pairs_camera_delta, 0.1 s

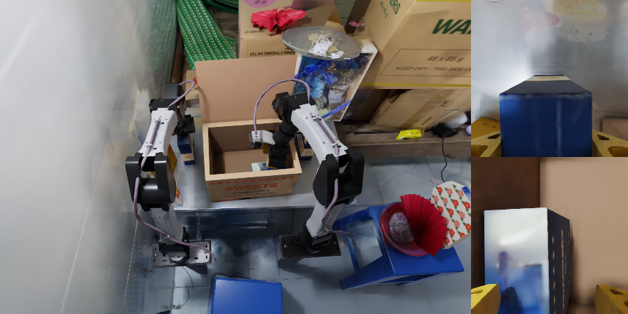R 113 3 859, -37 65 67, -9 -74 67, 58. L -204 -106 954, -3 15 99, 99 -14 5, 43. Camera 927, -1 -49 -87

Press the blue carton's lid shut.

R: position x=+1 y=-2 z=+4 rotation rx=+0.7 ry=+0.5 rz=-0.3 grip=-1 | L: position x=+4 y=-23 z=-32 rotation rx=+2.6 ry=+2.9 rz=-0.5 grip=-5
